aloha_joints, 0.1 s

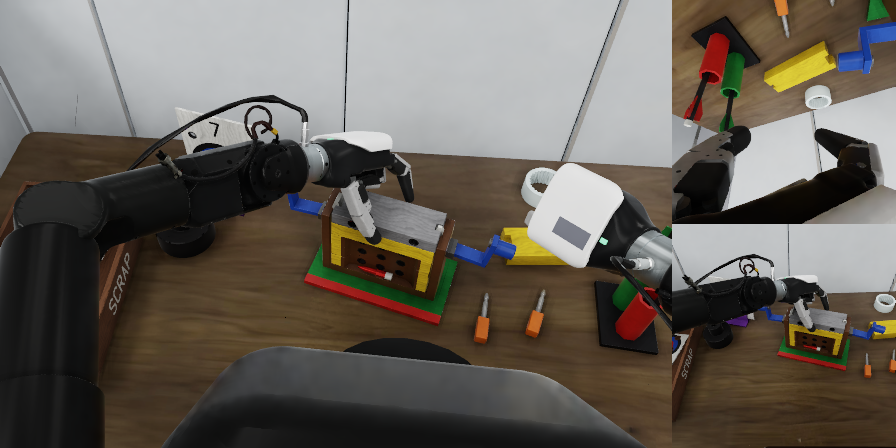R joints -62 -73 63 -37 -51 4 33, 437 -247 235, 52 -34 -78, 55 84 1, 55, tips -5 103 186, -5 176 181, -14 122 115, -33 124 111, -52 128 109. L joints -70 27 -86 24 -36 6 -6, 533 -36 150, -35 -52 -78, 83 -55 0, 74, tips 9 93 185, 8 186 179, 17 123 114, 36 124 110, 55 128 108. Camera -3 21 815, 61 2 -79, 4 -100 0
[-1.228, 0.479, -1.508, 0.426, -0.635, 0.103, -0.110, 0.71, 0.009, 0.093, 0.185, 0.008, 0.186, 0.179, 0.017, 0.123, 0.114, 0.036, 0.124, 0.110, 0.055, 0.128, 0.108, -1.088, -1.267, 1.104, -0.654, -0.896, 0.075, 0.580, 0.52, -0.005, 0.103, 0.186, -0.005, 0.176, 0.181, -0.014, 0.122, 0.115, -0.033, 0.124, 0.111, -0.052, 0.128, 0.109]

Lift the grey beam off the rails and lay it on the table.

[-1.228, 0.479, -1.510, 0.432, -0.632, 0.091, -0.115, 0.36, 0.009, 0.101, 0.184, 0.008, 0.179, 0.179, 0.017, 0.123, 0.114, 0.036, 0.124, 0.110, 0.055, 0.128, 0.108, -1.088, -1.267, 1.104, -0.654, -0.896, 0.075, 0.580, 0.59, -0.005, 0.103, 0.186, -0.005, 0.176, 0.181, -0.014, 0.122, 0.115, -0.033, 0.124, 0.111, -0.052, 0.128, 0.109]
